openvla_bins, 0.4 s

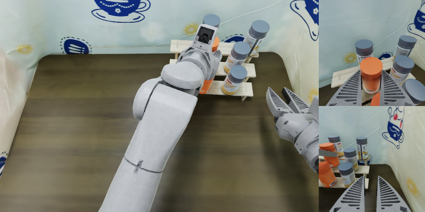R 337 -38 572, 5 -60 80, 100 2 -4, 34. L 151 -174 630, 36 -44 82, 91 37 -20, 53. Camera 663, -2 -44 -90

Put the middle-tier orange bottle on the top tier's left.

128 128 128 128 128 128 74 127 127 127 128 128 128 87
